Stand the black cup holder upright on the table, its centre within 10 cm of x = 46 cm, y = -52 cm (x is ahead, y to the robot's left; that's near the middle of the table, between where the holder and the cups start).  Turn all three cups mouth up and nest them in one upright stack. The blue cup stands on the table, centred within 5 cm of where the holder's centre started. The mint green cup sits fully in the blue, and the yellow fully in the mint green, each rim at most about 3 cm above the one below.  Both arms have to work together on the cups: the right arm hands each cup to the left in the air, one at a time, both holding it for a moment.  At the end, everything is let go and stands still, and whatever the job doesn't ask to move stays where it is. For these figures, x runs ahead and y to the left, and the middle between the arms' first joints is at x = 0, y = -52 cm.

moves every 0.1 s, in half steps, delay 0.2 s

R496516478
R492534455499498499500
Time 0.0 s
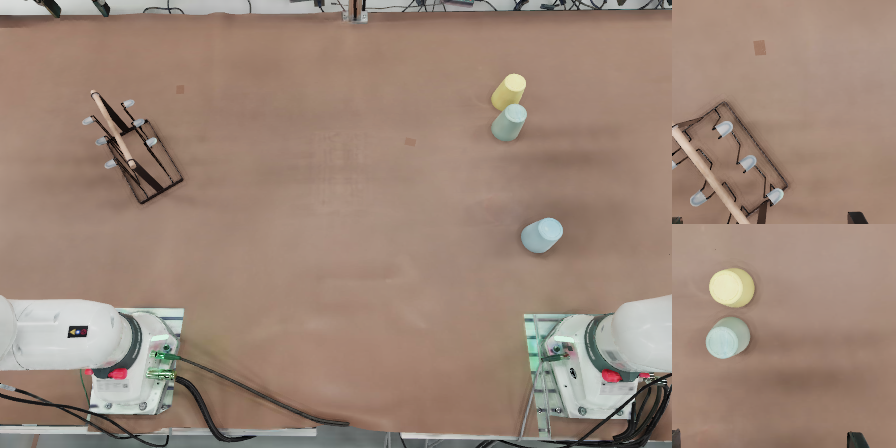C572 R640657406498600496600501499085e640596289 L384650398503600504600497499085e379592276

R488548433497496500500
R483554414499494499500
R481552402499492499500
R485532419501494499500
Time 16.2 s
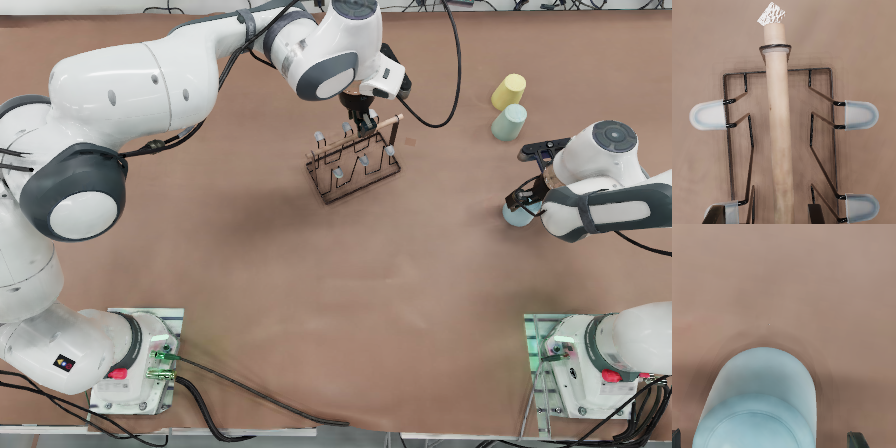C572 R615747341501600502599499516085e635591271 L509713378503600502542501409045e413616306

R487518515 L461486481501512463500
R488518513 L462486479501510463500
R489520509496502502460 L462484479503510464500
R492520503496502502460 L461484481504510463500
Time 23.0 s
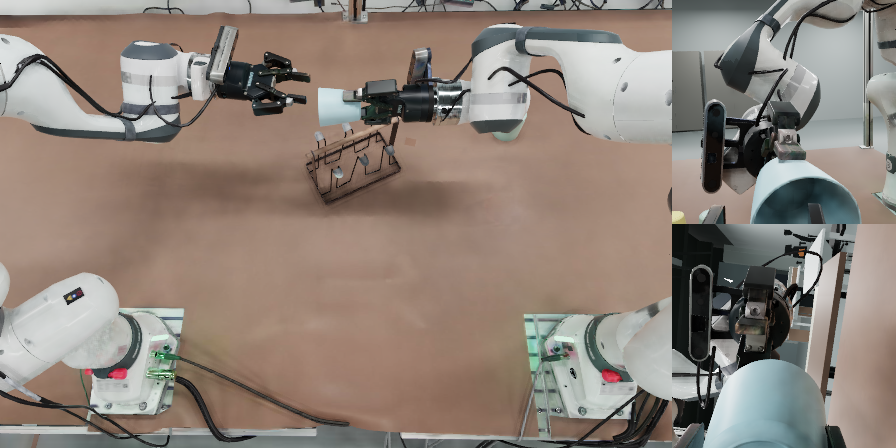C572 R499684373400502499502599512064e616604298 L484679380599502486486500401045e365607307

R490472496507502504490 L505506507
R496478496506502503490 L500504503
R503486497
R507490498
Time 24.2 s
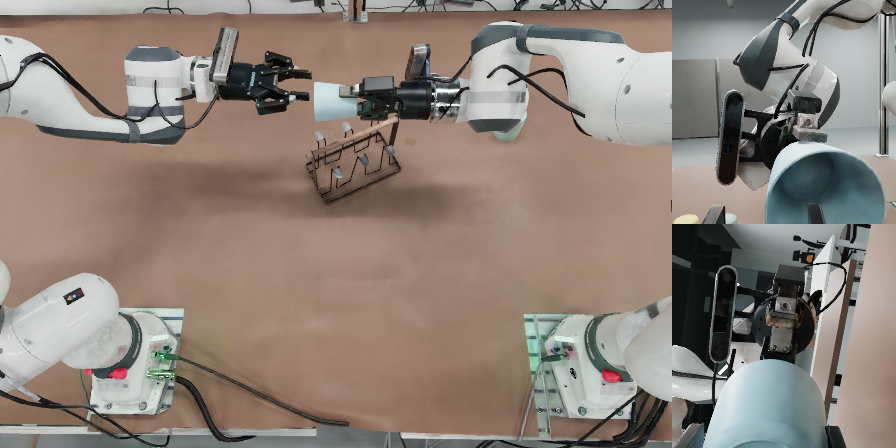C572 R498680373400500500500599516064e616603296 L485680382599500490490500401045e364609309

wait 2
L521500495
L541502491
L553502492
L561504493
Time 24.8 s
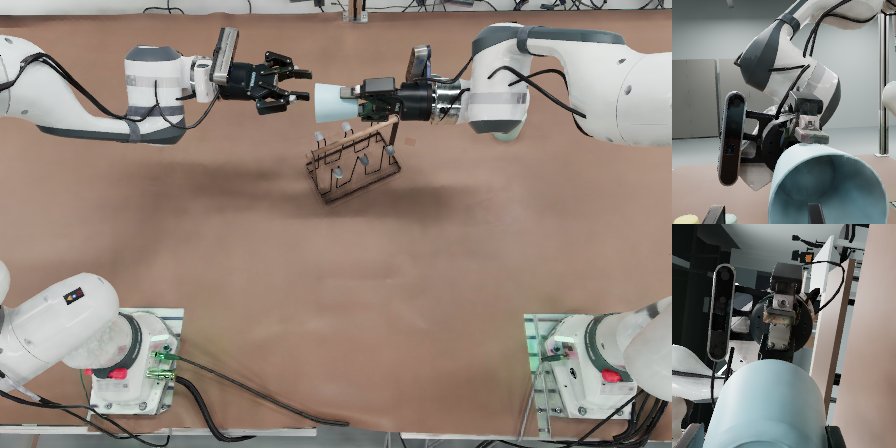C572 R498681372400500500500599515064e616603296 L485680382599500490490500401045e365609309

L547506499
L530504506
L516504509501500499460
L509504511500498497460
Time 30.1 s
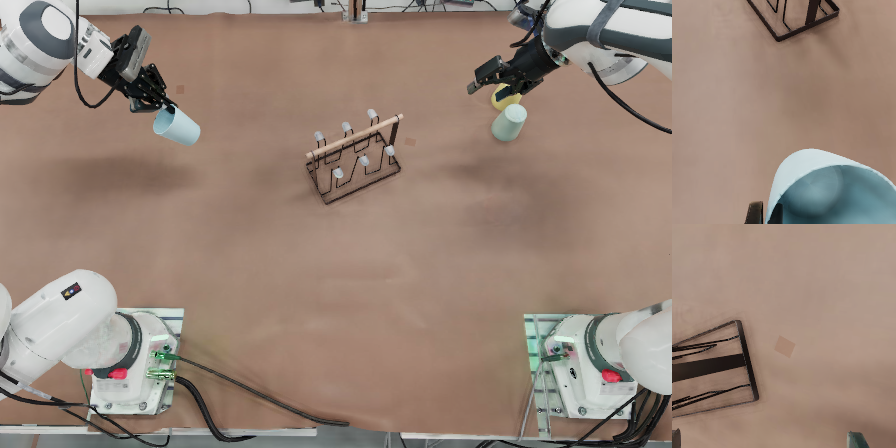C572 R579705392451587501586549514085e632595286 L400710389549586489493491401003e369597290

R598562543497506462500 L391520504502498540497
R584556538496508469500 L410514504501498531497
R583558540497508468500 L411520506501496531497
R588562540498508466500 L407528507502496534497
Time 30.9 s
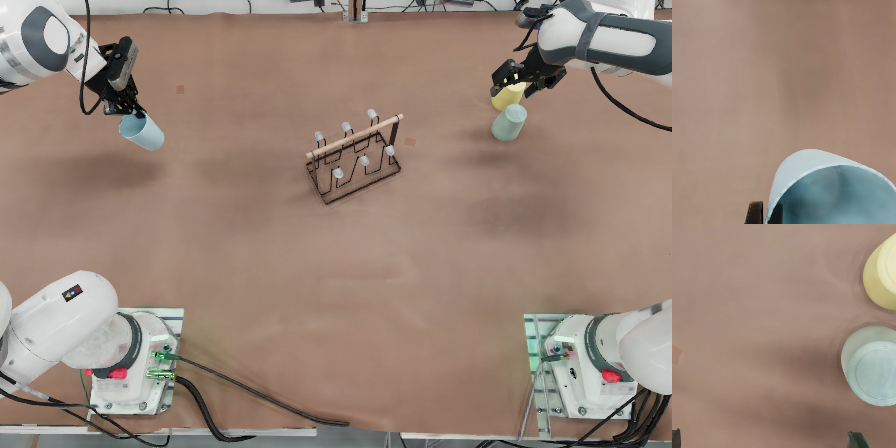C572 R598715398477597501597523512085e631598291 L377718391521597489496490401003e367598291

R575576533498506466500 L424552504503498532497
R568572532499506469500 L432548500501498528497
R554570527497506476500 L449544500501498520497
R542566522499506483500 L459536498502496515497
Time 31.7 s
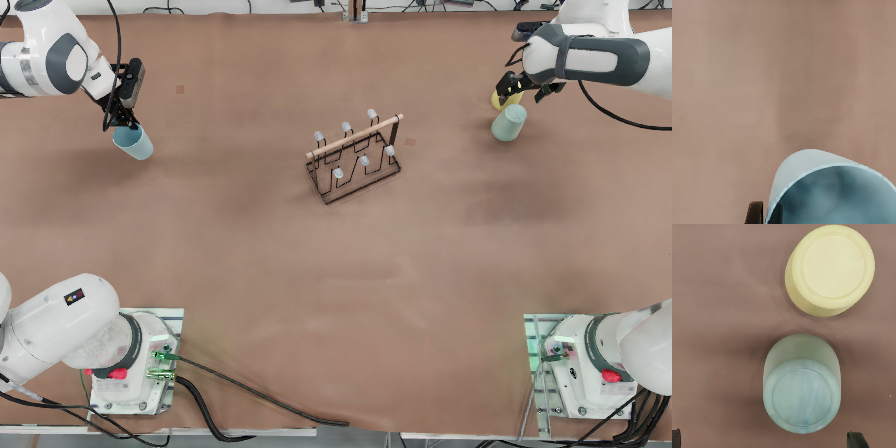C572 R609728402494600500599506511085e627602300 L366733392504599489498489401003e363602299

R532542513501504490500 L471510496503498508497
R530542511501504490500 L471510496503498508497
R530542511498504490500 L471510496503498508497
R529538510500504492500 L473506494502498507497
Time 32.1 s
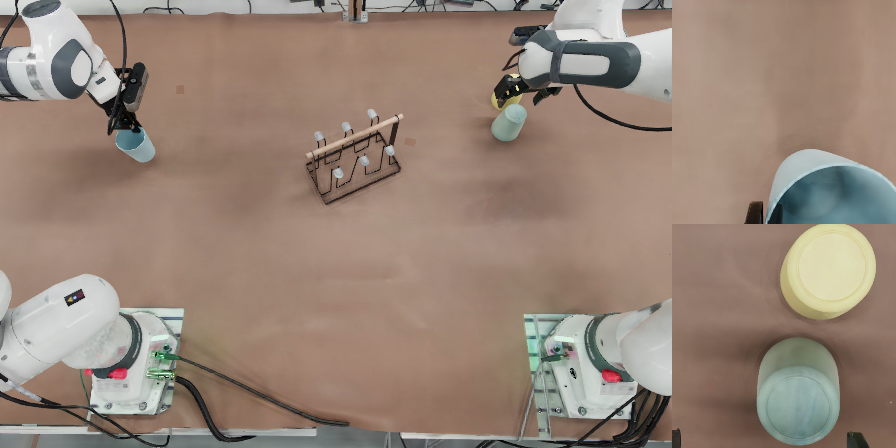C572 R609731403495600500599505511085e626603301 L365737393503599489498489401003e363603300

R529532510500504492500 L474500496502498507497
R527528511500504492500 L474494496502498507497
R527524509500504492500 L473490497503498508497
R526524510500504492500 L473490497503498508497
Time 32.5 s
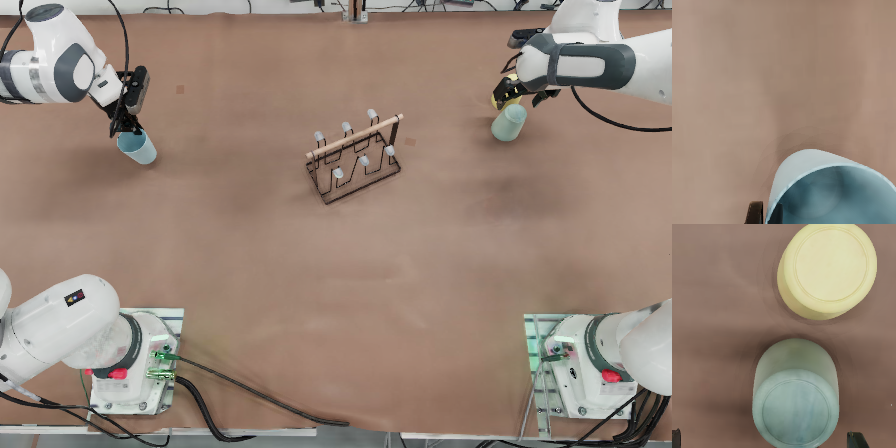C572 R610733403496600500599504511085e626604302 L365739392503599489498489401003e362604301

R526524510500504492500 L473490497503498508497
R524522509501504493500 L477490495502498507497
R517518508500502494500 L484490494
R509510505 L490490493
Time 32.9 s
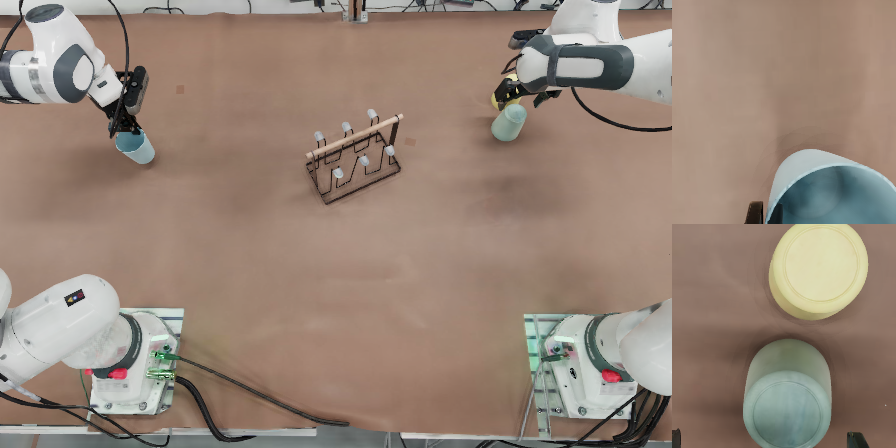C572 R611735403498600500600502510085e626605303 L364739393501599489498489401003e362604301

L495490493
R497496500 L497492492
R497494497 L498494493
R500494494 L500498494
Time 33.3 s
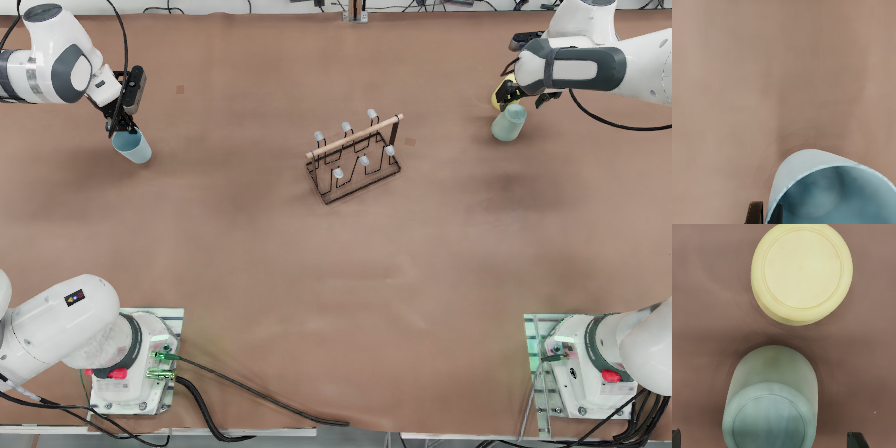C572 R613737404500600500600500509085e625606305 L362738393500599490499490401003e362604301

R503496494
R503496494
R501496493
R500496494
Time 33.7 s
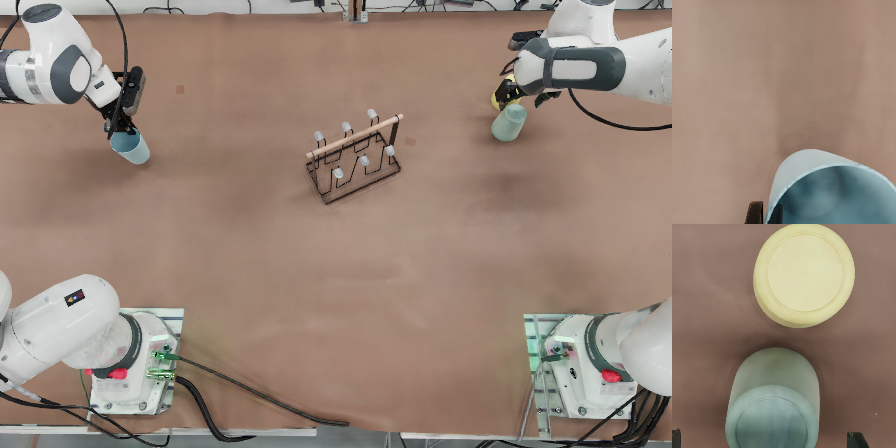C572 R613737405500600500600500509085e624606305 L362737392499599490499490401003e363603300

R500496494
R500496494
R500496494
R500496494
R500496494
R500496494
R498496496
R500496497
hold
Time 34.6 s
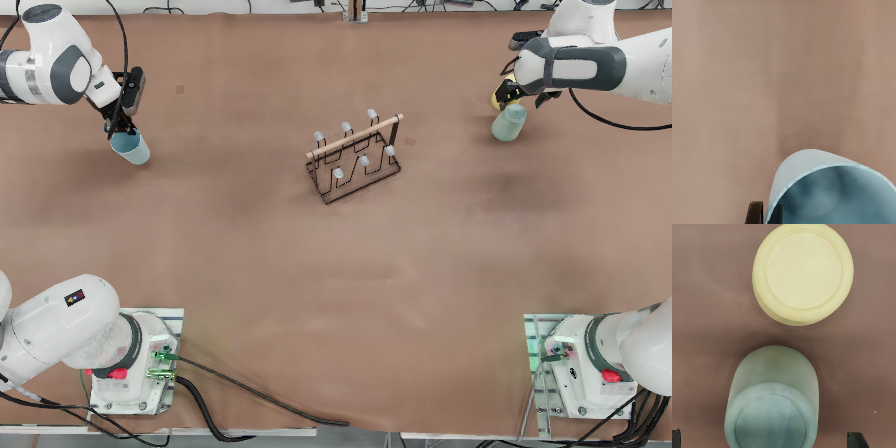C572 R613736404500600499600500509085e625606305 L362737391499599490499490401003e363603300

hold
R500502497 L502502504
R501502496 L502502504
R500502497 L502502504
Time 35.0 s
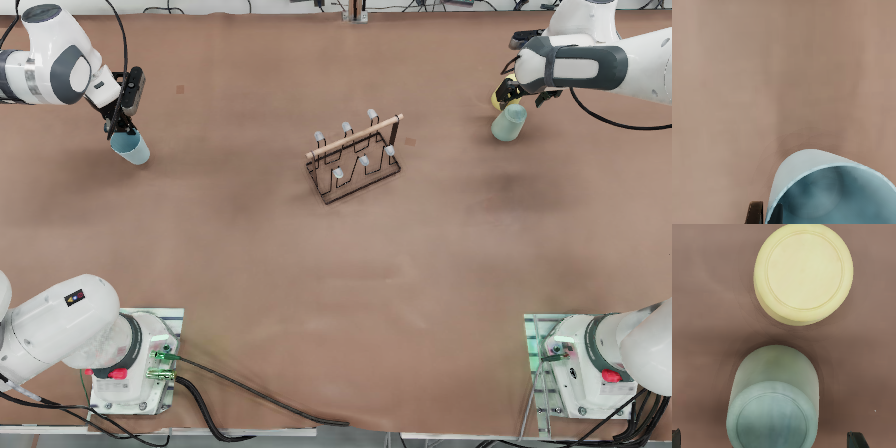C572 R613736404500600500600500509085e625606305 L362737391499599490499490401003e363603300

hold
hold
hold
hold
hold
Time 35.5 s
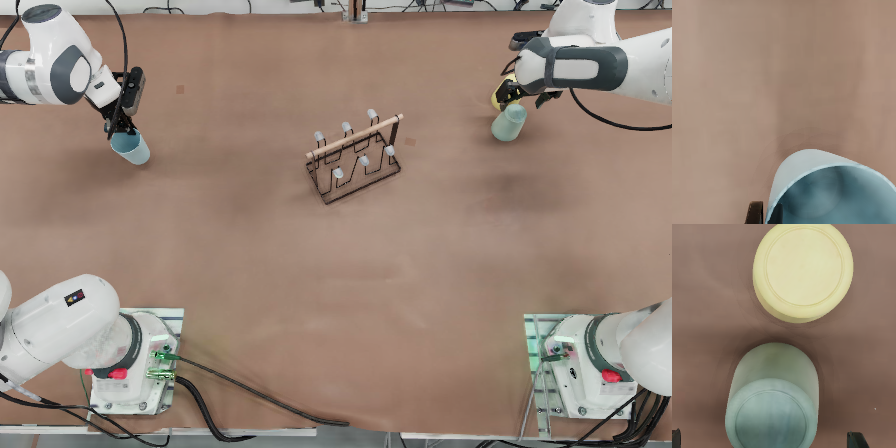C572 R613736404500600499600500509085e625606304 L362738392499599490499490401003e363603300

hold
hold
hold
R500516503 L501508499500500497497
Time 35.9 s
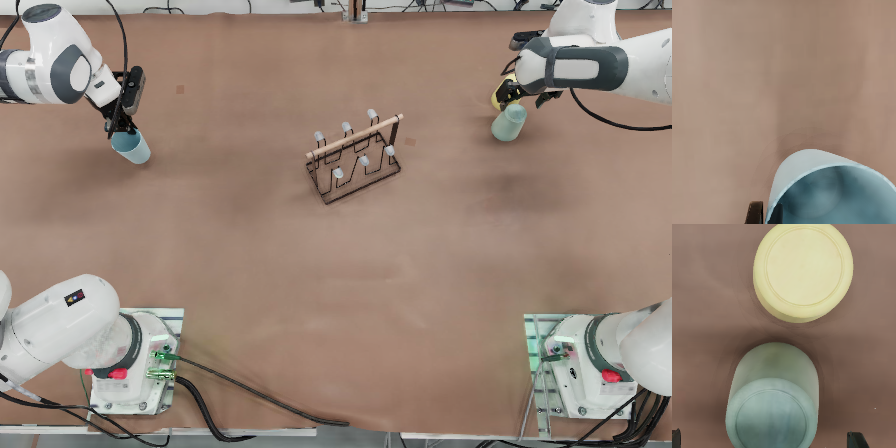C572 R613736404500600499600500509085e625606304 L362738392499600490499490400003e362603300

R500530506 L501516499
R502542507 L501524499501500496497
R501554511 L501530501503500494497
R501562514 L500532500
R501570517 L500532497
R499572518 L500524497
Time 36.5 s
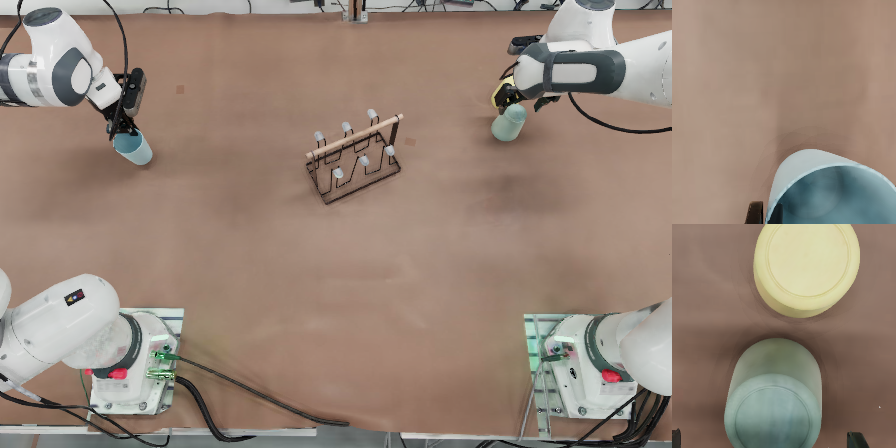C572 R613739403500600499600500509085e625606305 L362741393501600490500490400003e361604302

R499572518 L498514496
R499556518 L496506496
R497540519 L496500496
R497526519 L493498496
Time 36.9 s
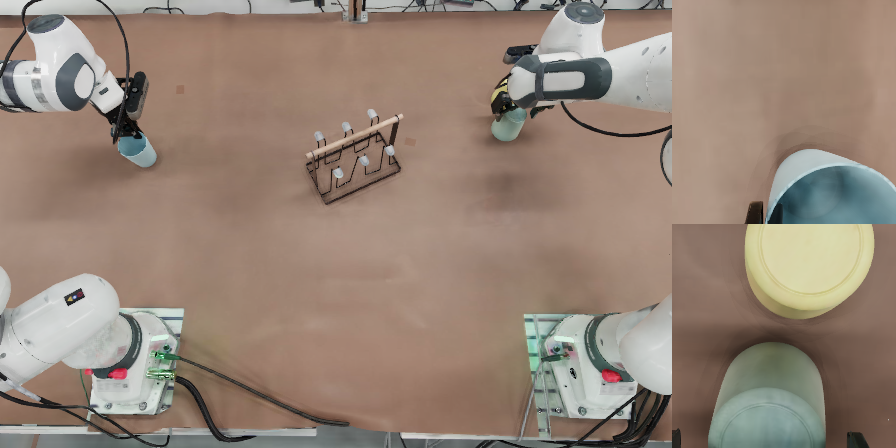C572 R613746402501600499600499509085e623609308 L363744393503600491500491400003e360606303

R495518520 L493498496
R495516520 L494500495501502501540
R495516520 L494500495500502503540
R497516519502502504460 L497472494500502500540
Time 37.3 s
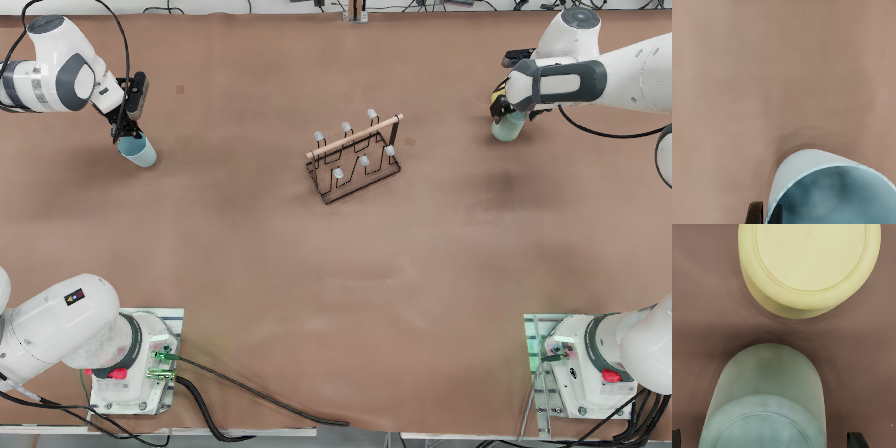C572 R614748402501600499600499509085e623610310 L362744393503600491500491400003e360606303

R498516517501500501460 L500444494500502500528
R496512513500500500460 L518420492500502492516
R496508507500500500460 L539402487499500483500
R497504506500500500460 L557398484497498476500
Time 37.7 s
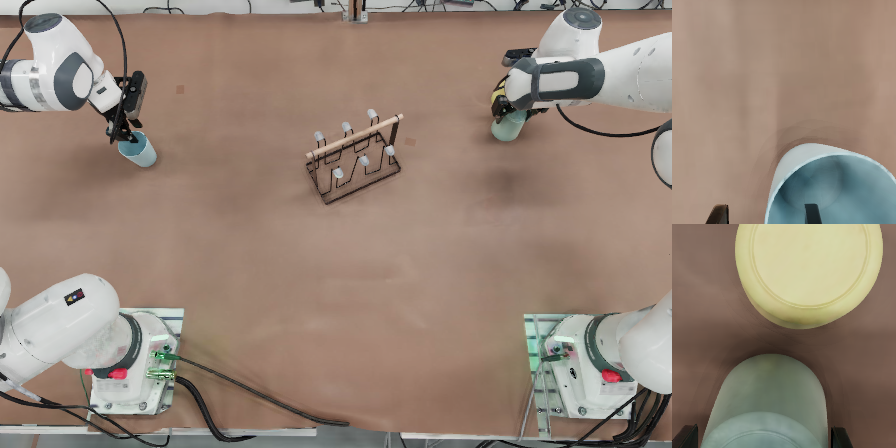C572 R613750404499600500600501509067e623611311 L362742393503600492499492400043e360605302

R497486503500500500460 L573410482497498473500
R496464502500500500460 L584424482496498469500
R497446500 L594436483498498466500
R485426489498500511490 L600444482497498465500
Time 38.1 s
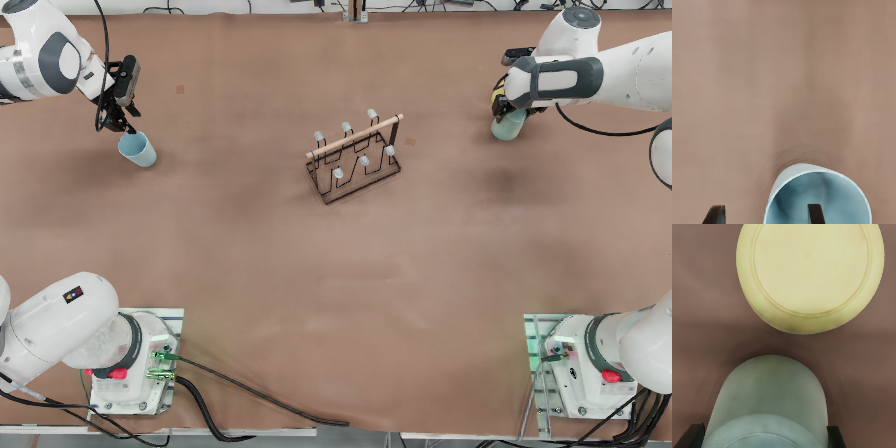C572 R613750405499600500600501509064e623611311 L368730393512599492498492400045e364601296

R473408476497500521490 L603448482497500465500
R466394463497500530490 L604450481497500465500
R457392455497500536490 L605450482498500463500
R452398446497500536490 L604448484498498463500
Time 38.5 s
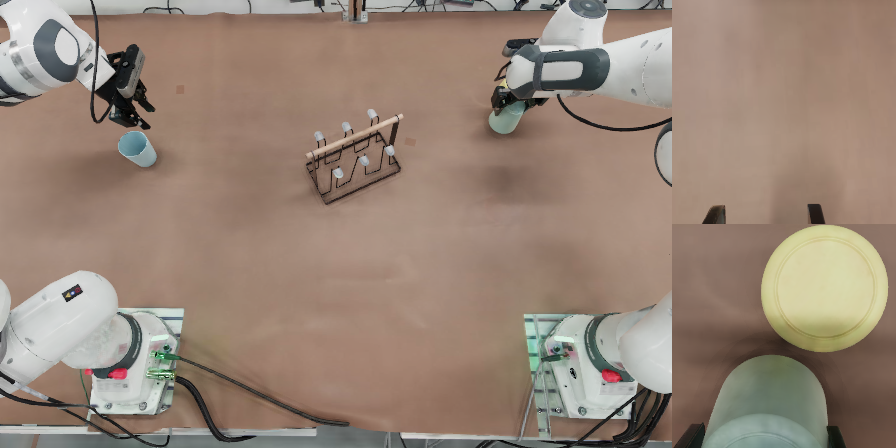C572 R611745407496600501600504509064e623611310 L380724392525596491497492400045e366599293

R447408436496498537490 L603446482500498465500
R443418429496498537490 L603446482498498466500
R441424428497498536490 L604446481498498466500
R440428429497498536490 L602446479498498466500
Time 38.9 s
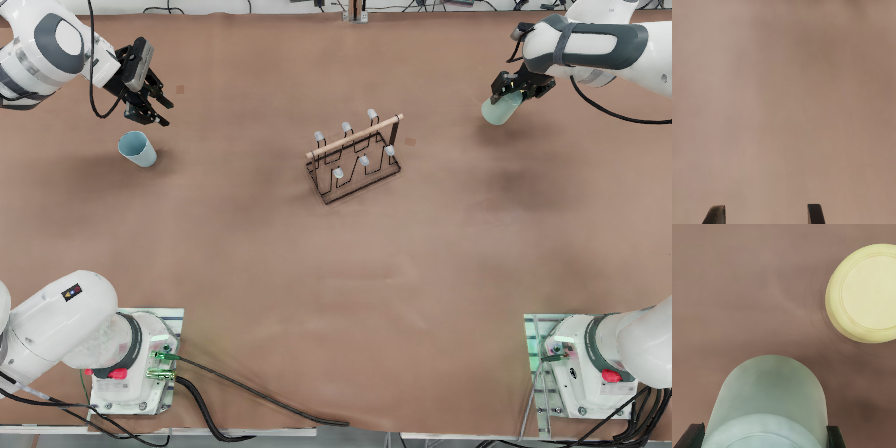C572 R603733406477597501597523509064e628605305 L394719391541591491495492400045e367598292

R438428428497498536490 L602446479500500465500
R438428428497498536490 L602446479500500465500
R440428426497498536490 L602446479498500463500
R440428426497498536490 L602446479498498463500
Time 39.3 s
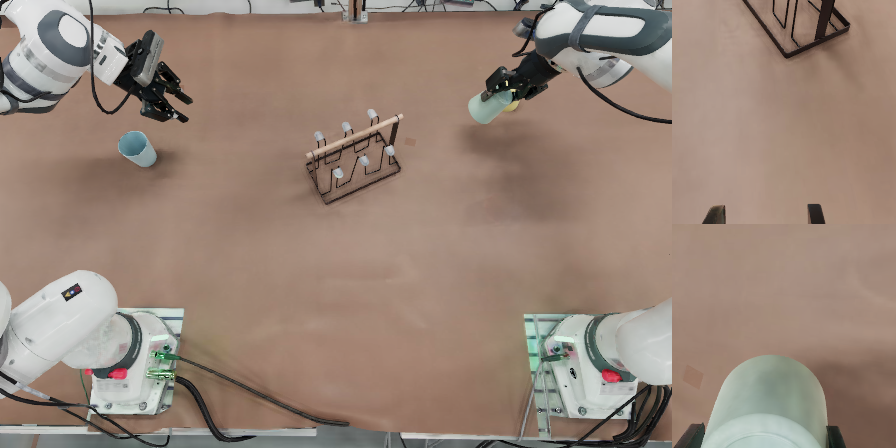C572 R591724401456590501590543509064e631602300 L410712389556583491494493400045e369598291

R440428426497498536490 L604446481498498463500
R441428428497498536490 L603446482500498465500
R441428428497498536490 L603444482500498465500
R441428428497498536490 L604444484500498465500
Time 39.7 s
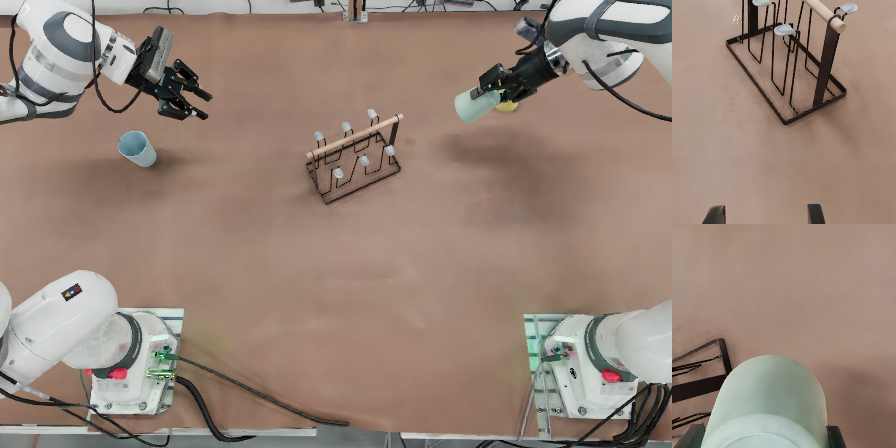C572 R581716397440580501580560509064e632599296 L424707388568572490492494400045e370597291

R441430428497498536490 L604444484500500465500
R440430429497498536490 L605444485500500465500
R441430431497498536490 L608444485498500463500
R441430431497498536490 L611446488498500463500
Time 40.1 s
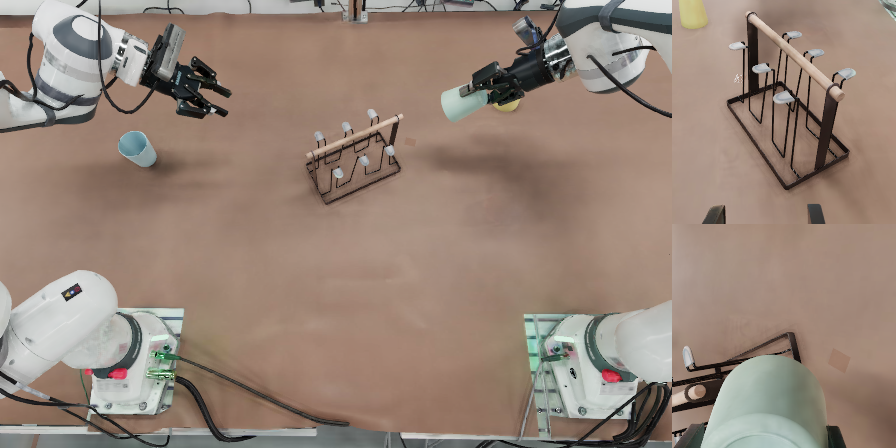C572 R572709393428569501569572509064e633598293 L436702386577563490492495400045e371597291

R443430429499498537490 L611446490500500462500
R443430429499498537490 L613448492498500460500
R443432429499498537490 L612448493497500459500
R441432431497498536490 L610450495497500459500
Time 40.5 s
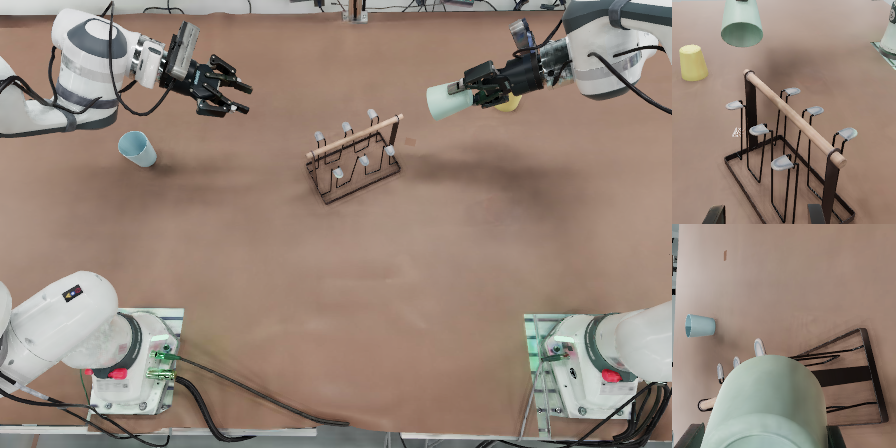C572 R560701388415552501552585509064e633597291 L452695384586550490491497400045e373597291

R440434432497498536490 L610448498498498458500
R439436434497496536490 L612448499498498458500
R437438435499496537490 L613448503498498458500
R435442438500496535490 L614450506498498458500
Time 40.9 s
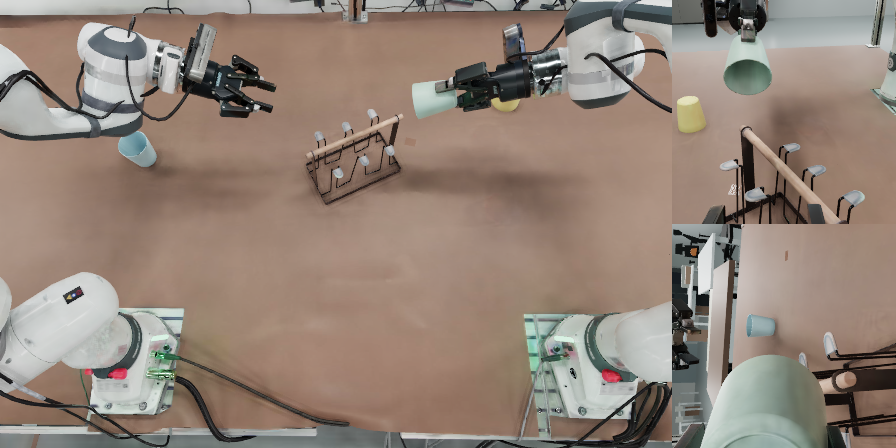C572 R549693383406535501535593509064e633597290 L466690381593536490490498401045e372599294

R432448441500498535490 L615450513498498458500
R425456446499498534490 L615454516497498459500
R421466450497496533490 L613458519497496459500
R426476454496494529490 L604462519497496462500
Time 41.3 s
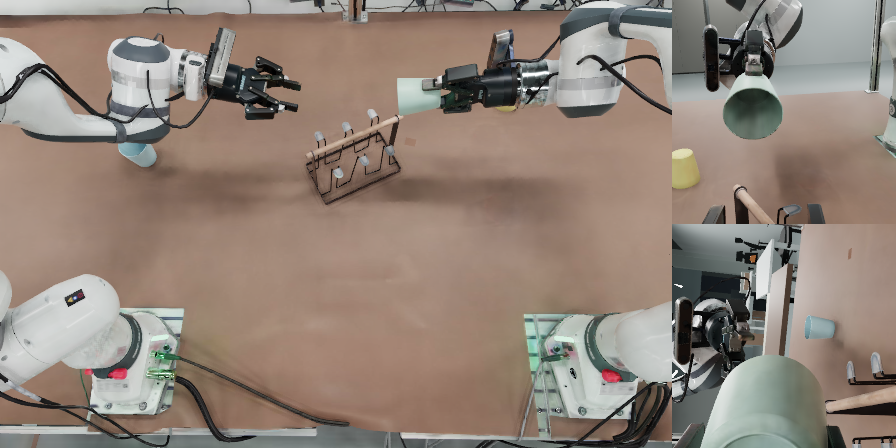C572 R539685379401516502516598510064e632597290 L480686379597521489488500401045e372602300

R439484460497494521490 L587466520497496468500
R446488470498494514490 L573470523496496475500
R452488478498496509490 L562470524496494480500
R455486481499496504490 L554472524496494486500
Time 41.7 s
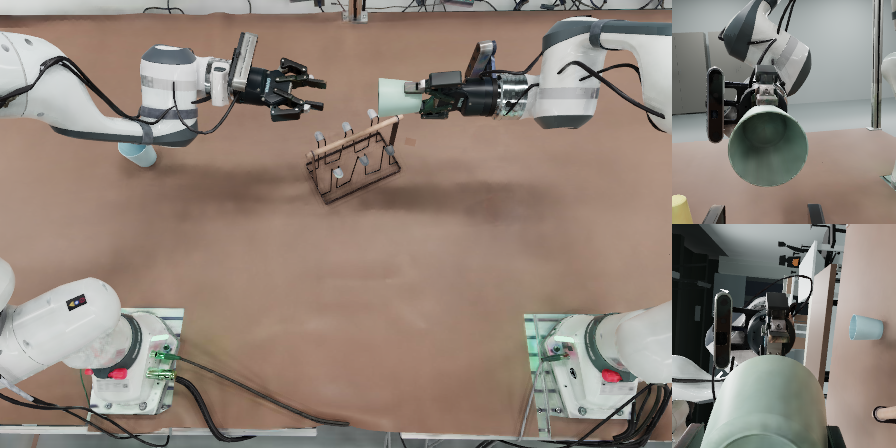C572 R529682375400503502503600509064e629598292 L493684378599508488487501401045e371607308

R459488482 L549472520497494489500
R465492482 L543474518497494489500
R468496485 L542474516497494489500
R471498484 L539476517497494489500
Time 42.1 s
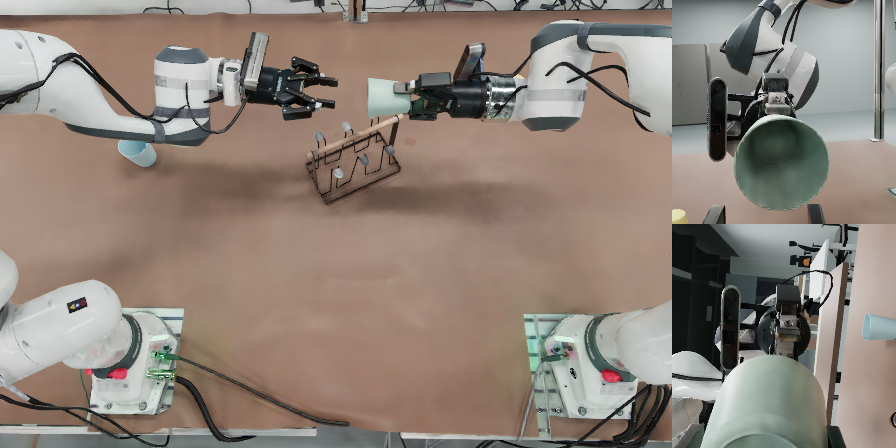C572 R523681374400499502500600509064e628599293 L498683379599505488488501401045e372610312

R471498484 L536476517497494489500
R471500484 L536476517497494489500
R477500484 L531476517497494489500
R481500485 L528476517497494492500
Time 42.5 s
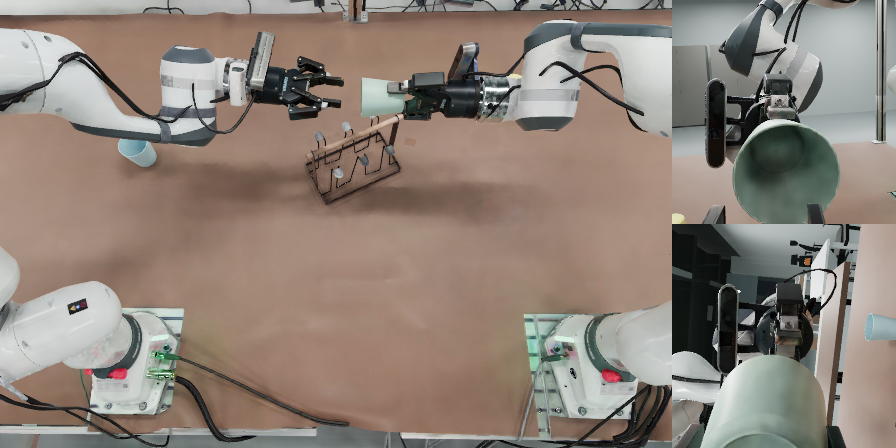C572 R520680374400499502499600509064e627599294 L501683379599504488488501401045e373611313

R487498485 L523478516497494492500
R491498486 L521476516497494492500
R491498486 L521476516495494490500
R489498485 L521476516495494490500
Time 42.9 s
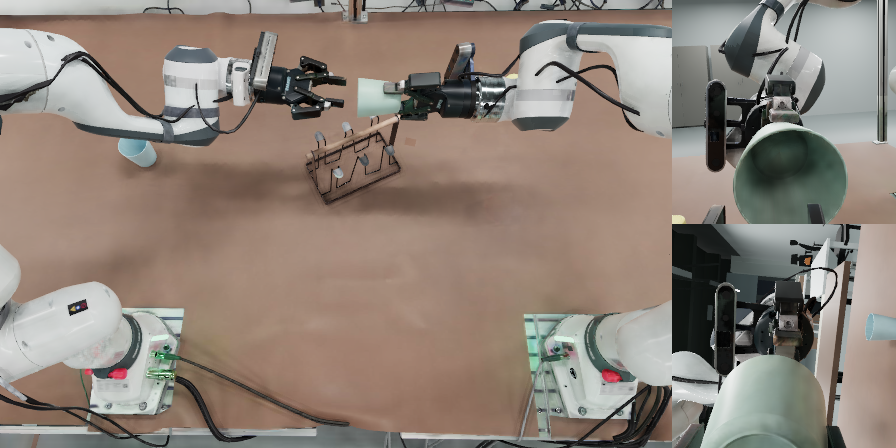C572 R519680374400499501499600509064e626600294 L502683379599504488488501401045e373611313

R491498486 L519482512497496492500
R494498489 L512490508500498494500
R500496494 L506496505
R504496498
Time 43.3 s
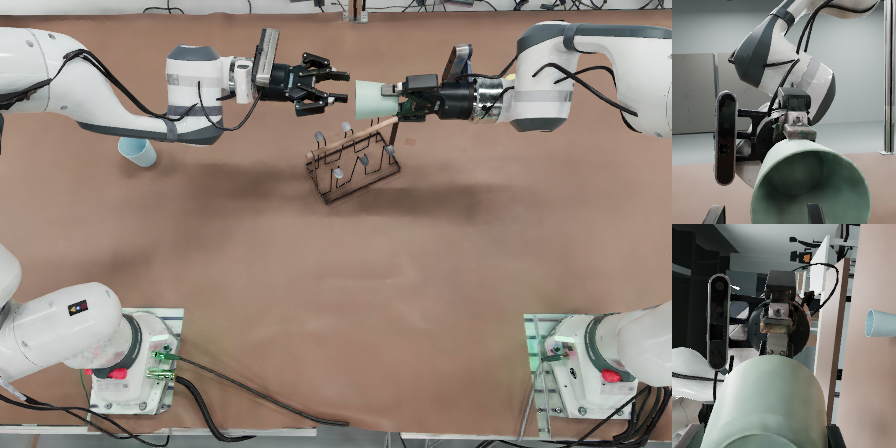C572 R517681373400500500500600509064e626600294 L505680381599501490490500401045e373612314

R507494501
R507494501
R504494498
R501494496
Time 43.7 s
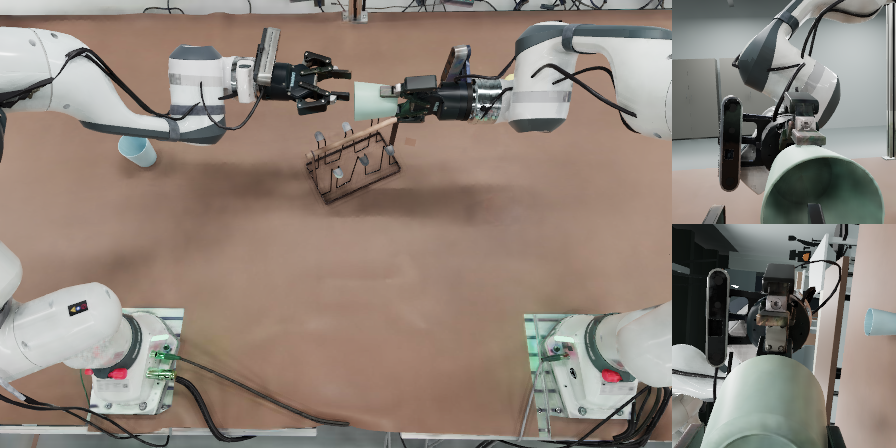C572 R517681373400500500500600509064e626600294 L505680382600500490490500400045e373613315

R500494494
R501494496
R503496497
R503498497
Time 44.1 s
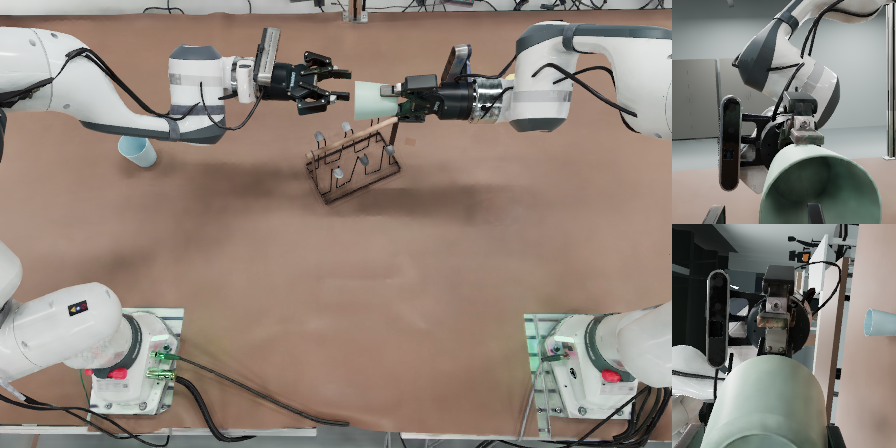C572 R517681373400500500500600509064e626600294 L505680382600500490490500400045e373613315

R503500497
R504502496
R504502496
R504502496
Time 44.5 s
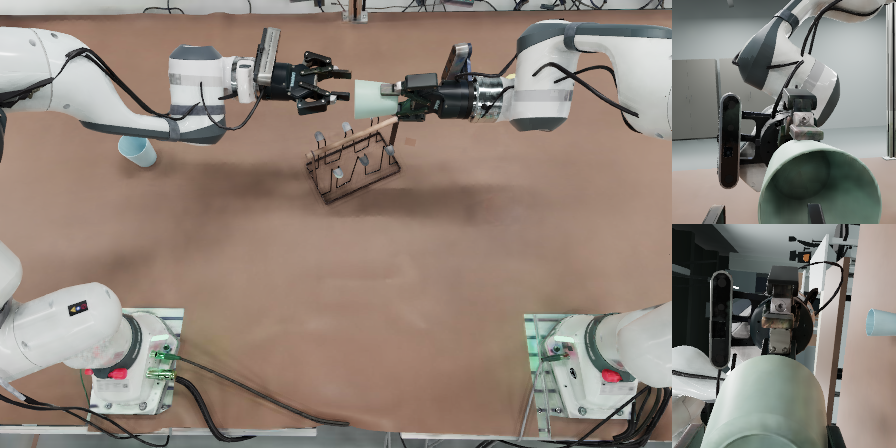C572 R517680373400500500500600509064e626599294 L505680382600500490490500400045e373613315

R503502494 L516498501
R503502494 L534496504
R501502496 L547496505
L554498506
L543500506
L527504509
L513506512494500497460
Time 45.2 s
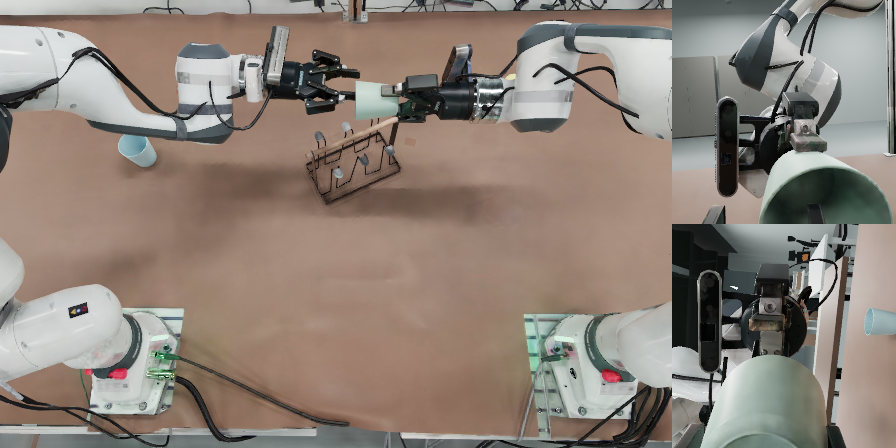C572 R518680373400500500500600509064e626599293 L510679381599501490490502401045e375613315

L506508514494500497460
L505508513494500497460
L505506507496500499472
L506502500497502500488
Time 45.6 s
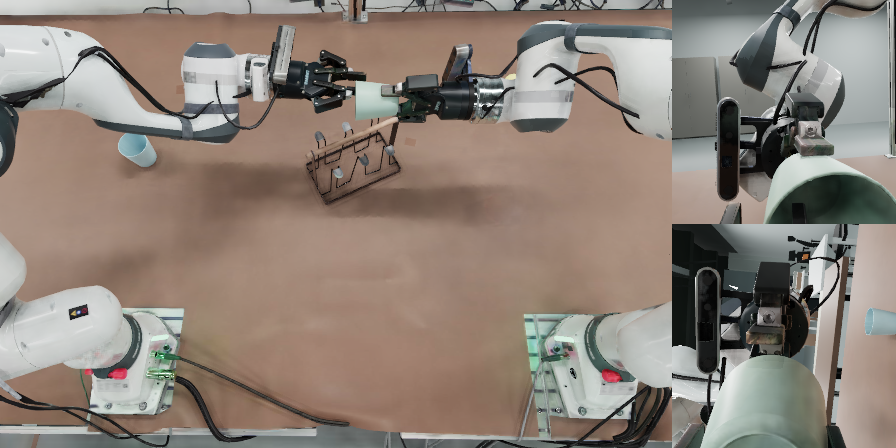C572 R518680372400500500500600509064e626599293 L512679382600501490490501400020e377614316

R497498497 L501498501499500501495
R496498496
R496498496
R496498496
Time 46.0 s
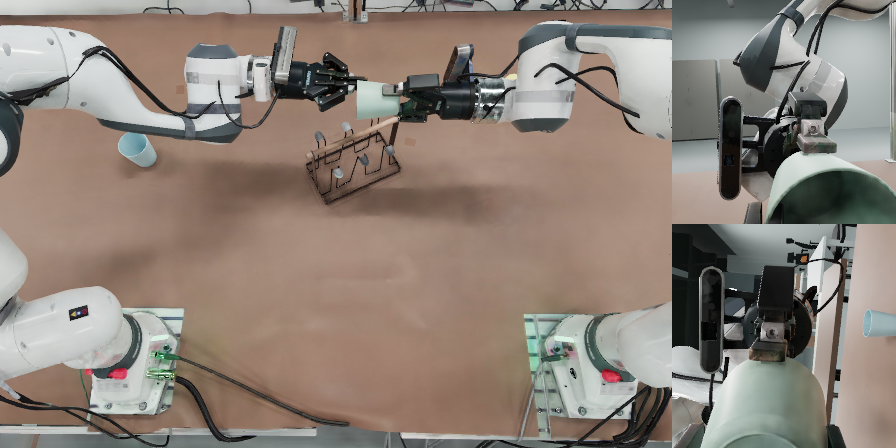C572 R518681373400500501501600508064e626599293 L513680382600499490490500400004e377615318

R496498496
R496498496
R496498496
R496498496
R496498496
R521498495501498501521 L469498499
R547498496501498501521 L439500499
R548500495501498501521 L436500499
R572508504501500490516 L408506500502500510497
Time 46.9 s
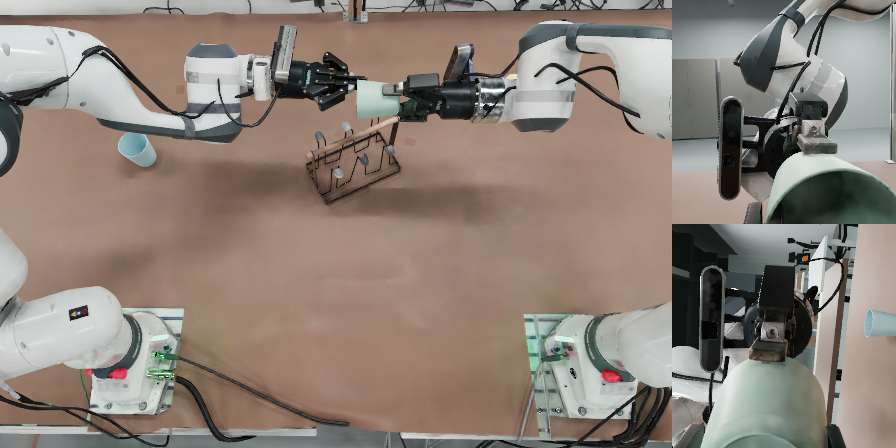C572 R518680373400500501500600508066e626599293 L513679382600500490490499400004e377615317

R589518518499504480500 L397510485502504518497
R602518528499506475500 L388514471504508525497
R588514528496508478500 L408514465505508524497
R585520534494510473500 L405518462506508527497
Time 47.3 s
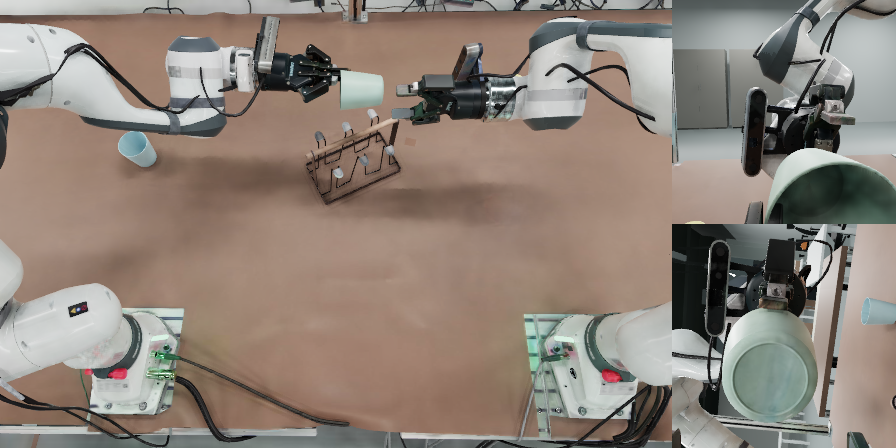C572 R525680371400503496502599511085e628598292 L503679387600504493493497400003e374612314

R582528537494510471500 L403524461504508528497
R586534543494510465500 L393528463503508532497
R574528540494510473500 L408524465503508527497
R575528549496510472500 L405524465503506527497
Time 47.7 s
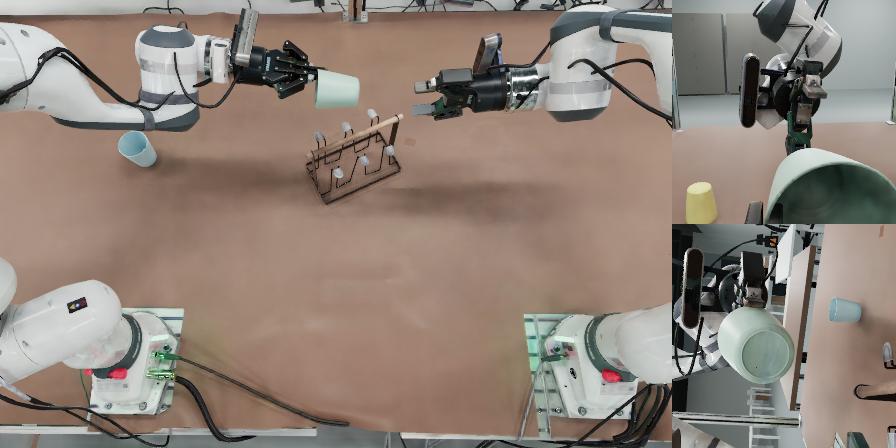C572 R533681373401512496512599512085e631596288 L493679388599514493493497400003e373606307

R576532553494510471500 L402528465503508527497
R582536561496510466500 L394532465501508531497
R568526559496510475500 L409530466501508525497
R568526562497512473500 L408528468501508525497
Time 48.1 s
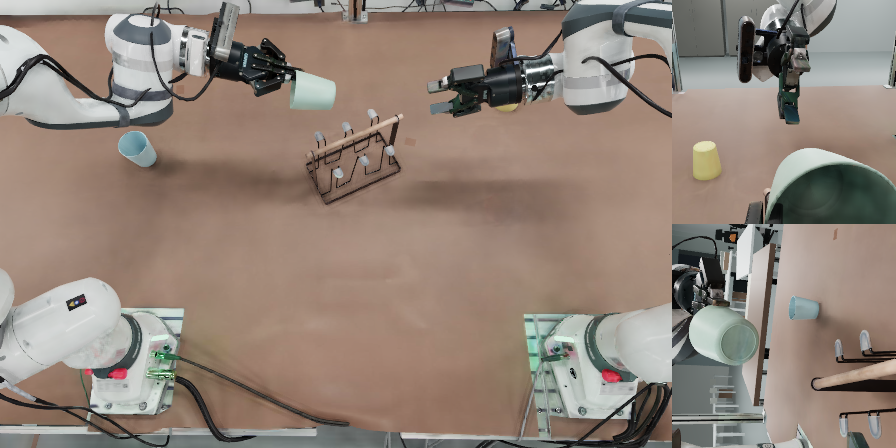C572 R542685376403526496525596512085e633595286 L480681388596527493494497400003e374601299

R570530563496510472500 L404532466500508527497
R577536567497510468500 L394534468500508530497
R565528562496510475500 L411530467500508524497
R567530566497512473500 L408530468498508526497
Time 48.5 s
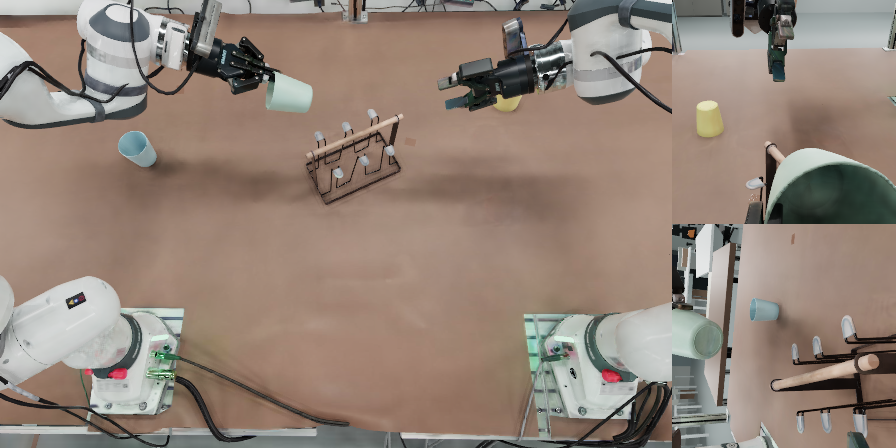C572 R550689380408538497538592512085e633595286 L468683389591540493494496400003e375598293

R570534569496512472500 L404532466499508528497
R576540574497510468500 L394534465499508531497
R564534569496510475500 L409530466500508524497
R564538572496510475500 L408528465498508526497
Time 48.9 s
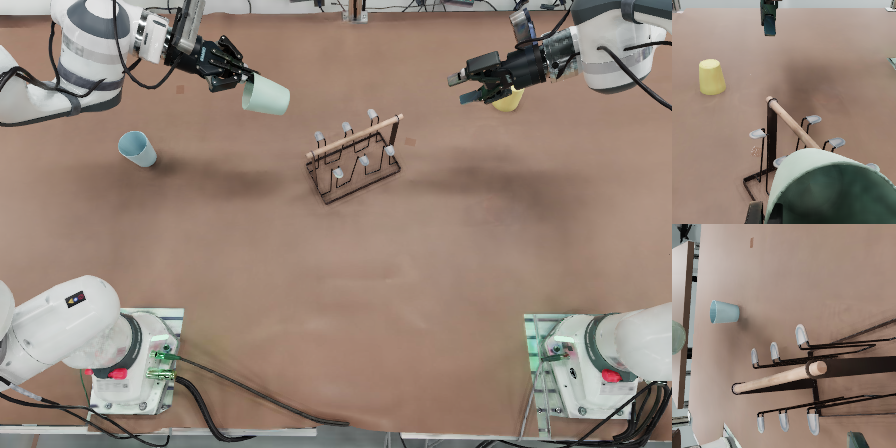C572 R558692385415552497552585512085e634595286 L454685390584553493495495400003e376596289

R567546575497510473500 L404532466497510527497
R575552581496510469500 L394536465497510530497
R563546573496510475500 L411530467495510523497
R563546576496510475500 L409528469495508523497
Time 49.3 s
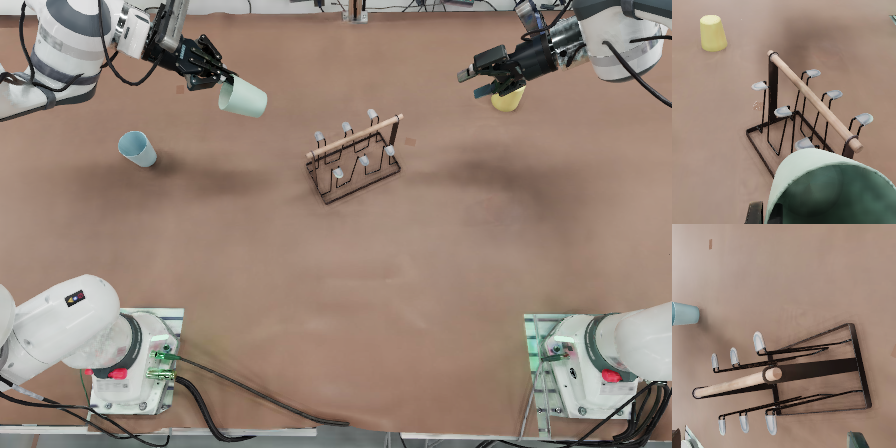C572 R566695390422563498562577512085e634596287 L442687391577564494496495400003e377595286

R567548577497510473500 L405528471496510526497
R575550581499512469500 L397530471496510529497
R563544573499512475500 L415524472495510523497
R564544575499510475500 L412524472495508523497
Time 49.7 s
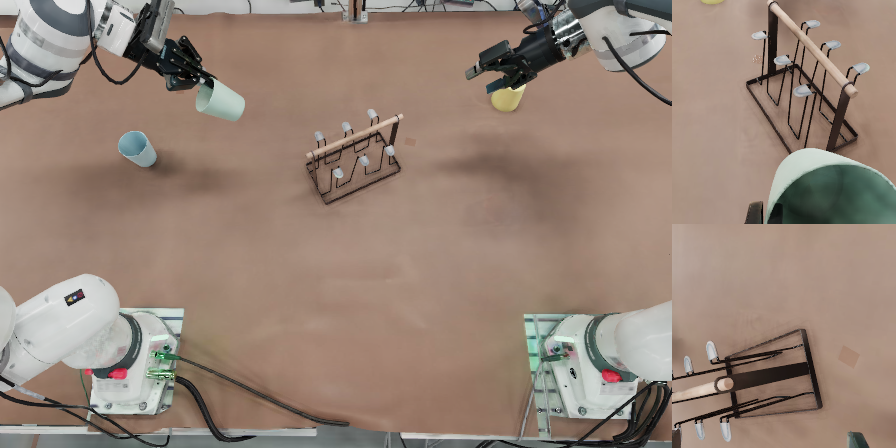C572 R574699395431573498572568511085e634597290 L430690391567574494497495400003e377595284

R567546575499510472500 L405528471493510526497
R573548580499510469500 L394530471493510529497
R562544572499510475500 L412526472493510523497
R560544574499510475500 L411526470493508523497
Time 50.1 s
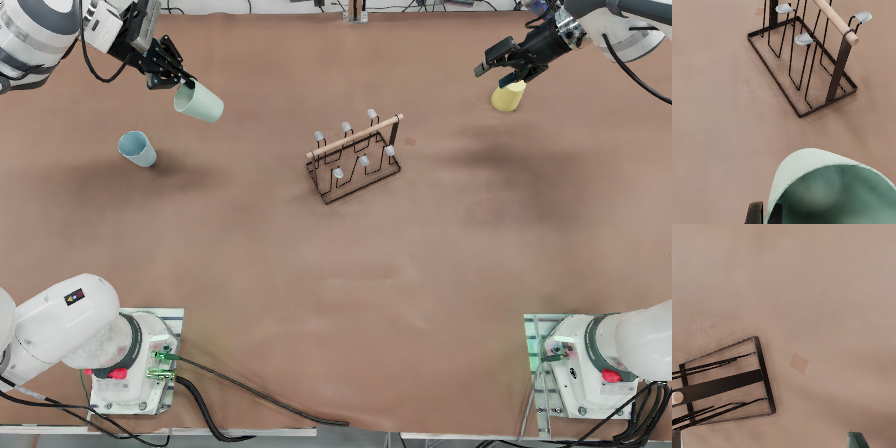C572 R582703400442581498581558511085e634598294 L418692392557582494498495400003e376594283

R563548573500510473500 L406528469493510526497
R569550579501510469500 L395532470493510529497
R557544571502510474500 L412528469493510523497
R559546572500510473500 L411530470493508523497
